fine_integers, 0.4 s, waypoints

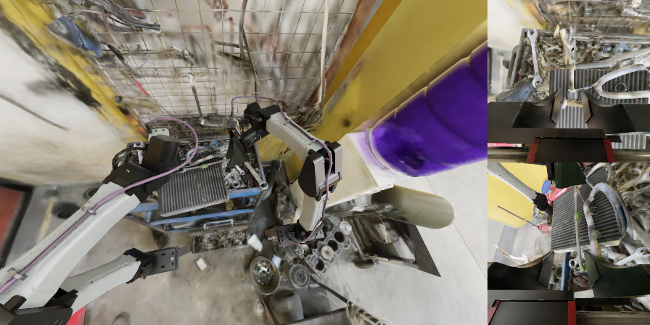R 311 -41 190, -30 90 -33, 81 6 -58, 66. L 331 185 181, 72 15 -68, 11 -99 -10, 43. Camera 50 -6 731, 40 -15 -90, -17 -98 8
31052,-4053,18974,-15742,-11092,-3917,6557,33097,18543,18080,-27614,-903,-11820,4306

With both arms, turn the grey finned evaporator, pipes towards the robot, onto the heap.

32653,-2643,16848,-15339,-11951,-4744,6676,33103,17979,17655,-28030,-628,-11642,4235
